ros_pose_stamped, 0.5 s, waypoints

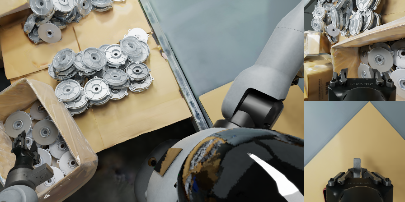R -116 -608 94, 2 0 -100, -94 -33 -2, 18. L 521 227 252, 70 -32 -64, -58 26 -77, 57. Camera 105 37 1026, 19 -24 -95, -79 -62 0
right_pose: {position: {x: -0.1165, y: -0.6081, z: 0.0940}, orientation: {x: -0.815, y: 0.579, z: -0.009, w: 0.009}}
right_gripper: {position: 0.0184}
left_pose: {position: {x: 0.5211, y: 0.2266, z: 0.2523}, orientation: {x: -0.491, y: 0.761, z: -0.357, w: 0.231}}
left_gripper: {position: 0.0573}

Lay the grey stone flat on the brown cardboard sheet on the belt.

right_pose: {position: {x: -0.1549, y: -0.6029, z: 0.0942}, orientation: {x: -0.797, y: 0.604, z: 0.000, w: -0.001}}
right_gripper: {position: 0.0058}
left_gripper: {position: 0.0581}
